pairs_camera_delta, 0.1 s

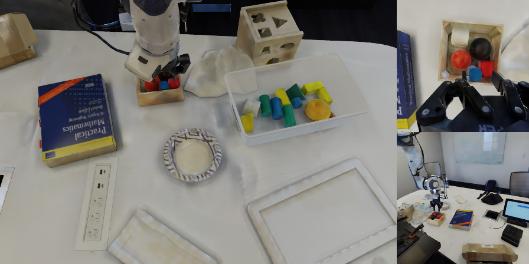R -94 -149 814, -6 23 97, 98 -19 10, 51. Camera 749, -1 -46 -89

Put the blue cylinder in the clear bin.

position x=-3 y=+5 z=-3 rotation rx=-0.7 ry=-1.1 rz=+0.5 grip=+1
